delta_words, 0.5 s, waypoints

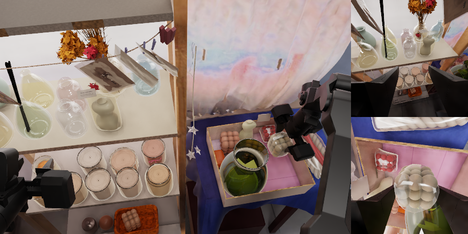R 337 885 513, -14 99 9, 27 12 -96, 59. L -264 500 246, 3 51 86, 100 0 -4, 52. Camera 649, -1 82 57, 100 2 0

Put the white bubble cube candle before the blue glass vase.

R right 13 up 60 near 10 tipaway 3 ccw 11 tipright 3 close 29 L right 0 tipaway 0 close 1
